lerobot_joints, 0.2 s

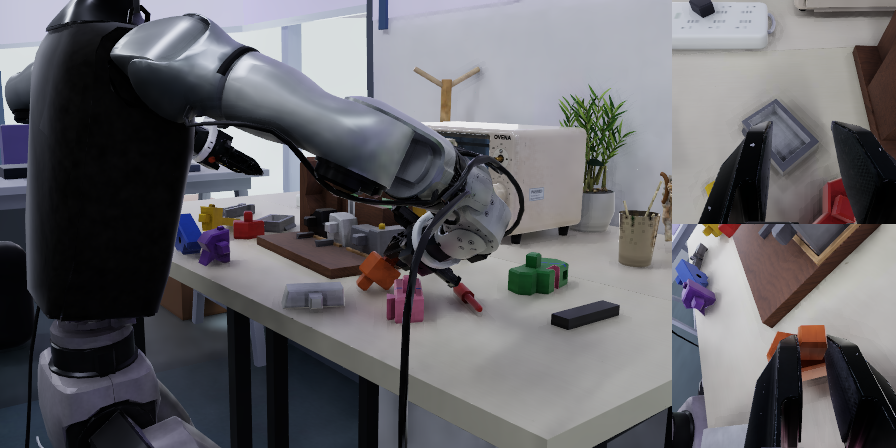R joints -50 -63 58 20 74 24 57, 281 -108 43, 13 91 -39, 69 -37 -63, 14. L joints 23 77 19 -16 -80 21 4, 305 304 108, 87 -5 -49, -5 -100 1, 33. Camera -232 -733 236, 55 81 -19, 83 -56 0
{"right_j1.pos": -49.7, "right_j2.pos": -63.4, "right_j3.pos": 57.9, "right_j4.pos": 20.3, "right_j5.pos": 74.5, "right_j6.pos": 24.1, "right_j7.pos": 56.9, "right_grip.pos": 17, "left_j1.pos": 22.6, "left_j2.pos": 77.5, "left_j3.pos": 19.1, "left_j4.pos": -16.1, "left_j5.pos": -79.7, "left_j6.pos": 21.2, "left_j7.pos": 4.1, "left_grip.pos": 41}

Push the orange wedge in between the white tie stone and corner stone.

{"right_j1.pos": -49.1, "right_j2.pos": -66.7, "right_j3.pos": 56.0, "right_j4.pos": 14.7, "right_j5.pos": 79.2, "right_j6.pos": 26.5, "right_j7.pos": 53.8, "right_grip.pos": 0, "left_j1.pos": 27.0, "left_j2.pos": 74.5, "left_j3.pos": 16.4, "left_j4.pos": -18.9, "left_j5.pos": -66.8, "left_j6.pos": 13.2, "left_j7.pos": -1.4, "left_grip.pos": 41}
